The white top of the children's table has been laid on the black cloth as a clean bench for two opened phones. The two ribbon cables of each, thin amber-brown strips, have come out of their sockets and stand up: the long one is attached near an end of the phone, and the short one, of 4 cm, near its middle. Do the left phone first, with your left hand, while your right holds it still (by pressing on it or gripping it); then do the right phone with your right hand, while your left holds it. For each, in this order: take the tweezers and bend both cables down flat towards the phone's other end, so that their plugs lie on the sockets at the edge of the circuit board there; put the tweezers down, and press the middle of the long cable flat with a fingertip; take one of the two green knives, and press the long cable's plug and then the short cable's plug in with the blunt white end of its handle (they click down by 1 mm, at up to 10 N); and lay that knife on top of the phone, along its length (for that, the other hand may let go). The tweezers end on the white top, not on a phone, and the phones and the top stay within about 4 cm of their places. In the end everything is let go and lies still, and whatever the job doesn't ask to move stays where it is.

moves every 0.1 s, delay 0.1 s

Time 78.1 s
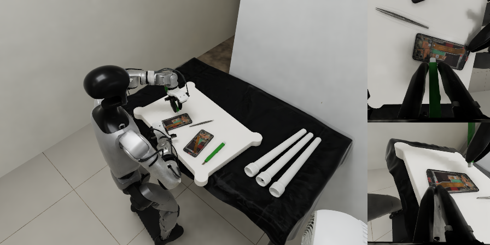C547 R474743461492538592593469520000e487714376 L493732483517596477421499438016e440681483

R501503498
R501503498
R502504498
R502504498
R502503498
R501502499
R501502499
R502503498
R501503498
R501503498
R502503498
R501501498 L501500500500498498490
R501500498 L502501500499495497490
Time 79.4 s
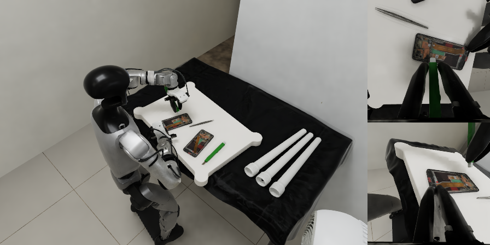C547 R474743461492538592593469520000e488714376 L493732482517596477422499438016e440681483

R502495498 L504503499498490494490
R503491498499502500500 L505505499497485492490
R505486498499504502500 L506504499497482489490
R506482499500507504500 L508503498497480488490
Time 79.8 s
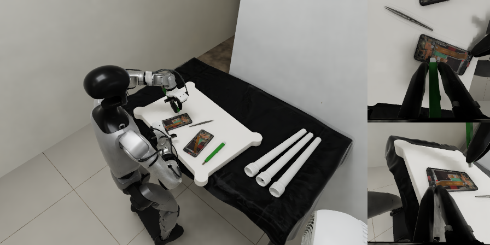C547 R475743459495543590593469520000e488713376 L494733483530593478433504426016e437683484

R508479500501509506500 L509503498497480488490
R507474503504510507500 L509502498497480488490
R507472504504511507500 L509502500497480487490
R507473503504511507500 L508501500497480487490
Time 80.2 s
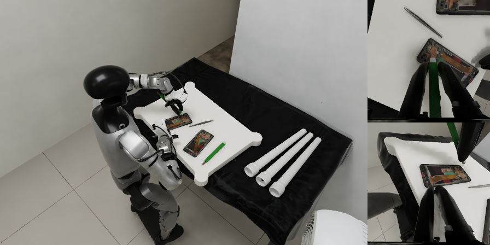C547 R478741458503547588596474511000e488713375 L497735482545588483451508413016e433688485

R507473503504511507500 L509500500497480487490
R508473503504511506500 L510500497497481487490
R507473503504512506500 L510500498497481486490
R507473503504512507500 L510500499498480486490
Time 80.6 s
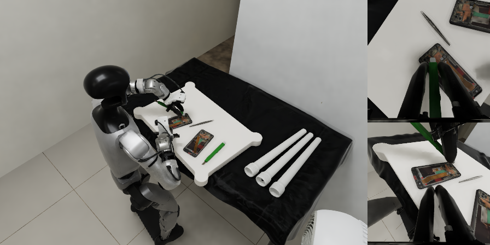C547 R482736457513550586598479498000e487714376 L499736483560580493475511404016e428696483

R508474502504512507500 L509499499498480486490
R509474502504511506500 L509499499498480487490
R509475501504512506531 L508499501498480487490
R509476501504512506531 L508500500498480487490
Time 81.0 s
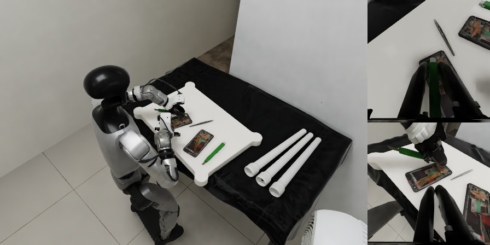C547 R485732456522553582598485483004e485717379 L502738483571570507501510400016e426706477

R509476501503512507523 L507500500498481487490
R510477500503512506505 L508500499498481486490
R509477500503512506500 L507500500498482487490
R510478499503512506500e502498518 L507501500499482488490
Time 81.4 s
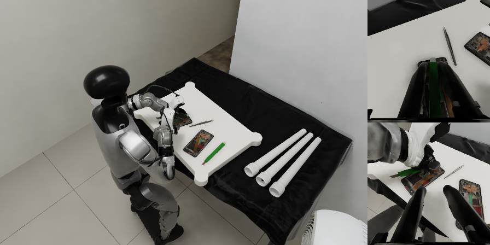C547 R488727455530556577595491469031e481719385 L504739483577560522525503403016e425714469

R509479500503511506500e508494515 L504503501500487491490
R509482499501511507500 L502507499500491494490
R504484502503509508500 L501508498501496497490
R502487502503507507500 L501510494
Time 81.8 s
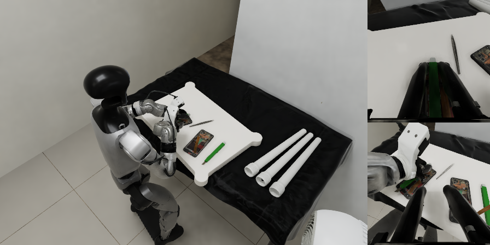C547 R492722454538558572590494457031e482718390 L505740485577553534541499409016e425717464

R501490502503505505500e512493499 L501510493
R499491504504502504500e513492497 L500510492
R497494504504501503500 L501507491
R494493505505500504500 L501505491
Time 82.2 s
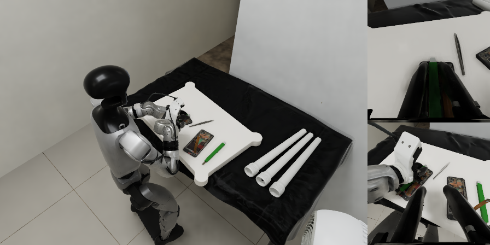C547 R494721453540560569588495453031e485716390 L505742486577552536543500410016e425718463

R497492504504501502500 L501503490500503500516
R498492504504501502500 L500503490500503500516
R498494503503501502500 L500503490500502500514
R498496502 L500503491
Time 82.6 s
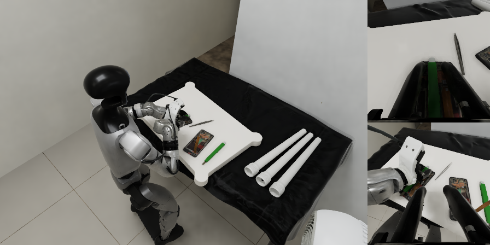C547 R493720454539559571588498453031e485716390 L505742485578552536542499409030e425718462

R499497501 L500503493
L500503494
L499503495
L499502497
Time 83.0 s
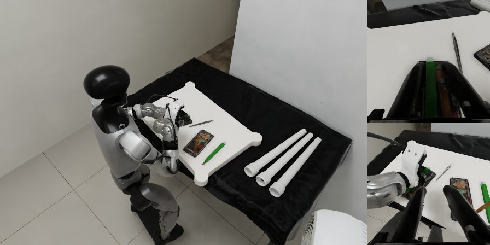C547 R493719454538559571588500453031e485716390 L505742484578551536542500409032e425718462

L499502498
L499498499
Re506496496 L499494499
Re507495495 L499491500
